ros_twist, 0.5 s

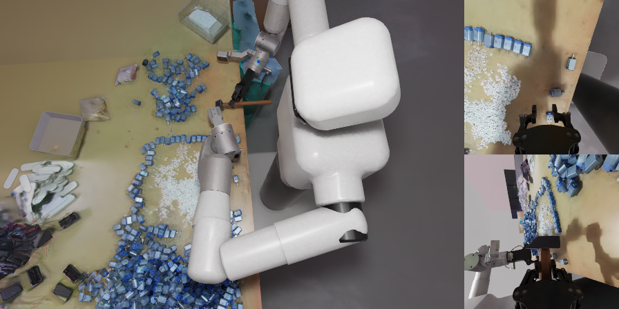R 197 -245 98, 58 78 -24, -14 -19 -97, 24. L 236 -36 65, 0 -8 -100, -97 -23 2, 33. Camera 239 270 1080, -2 -31 -95, -100 8 0

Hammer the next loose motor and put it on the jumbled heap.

right_twist: {linear: {x: 0.000, y: 0.000, z: 0.000}, angular: {x: 0.00, y: 0.00, z: 0.00}}
right_gripper: {position: 0.008}
left_twist: {linear: {x: -0.055, y: 0.087, z: -0.008}, angular: {x: 0.22, y: 0.04, z: -0.03}}
left_gripper: {position: 0.033}
